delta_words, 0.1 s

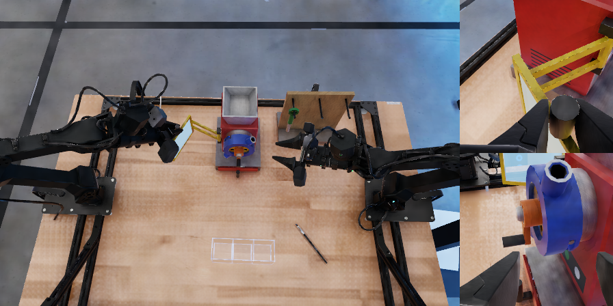R 138 841 402, -93 26 26, 27 1 96, 40. L -149 808 455, 68 58 44, 54 1 -84, 13. Camera 1022, 0 91 43, 100 0 0

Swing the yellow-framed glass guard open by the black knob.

R right 0 tipaway 0 close 1 L right 3 up 2 away 37 ccw 2 close 13
